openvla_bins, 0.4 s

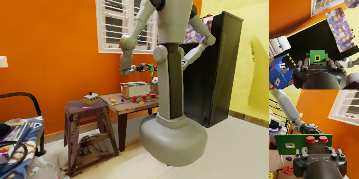R 207 -222 1351, -100 8 5, -1 -60 80, 60. L 154 -243 1371, 85 -17 49, 18 -79 -59, 48. Camera 450, 1 -97 -25

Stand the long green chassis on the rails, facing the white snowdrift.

128 128 129 128 128 128 181 128 128 128 128 128 128 8
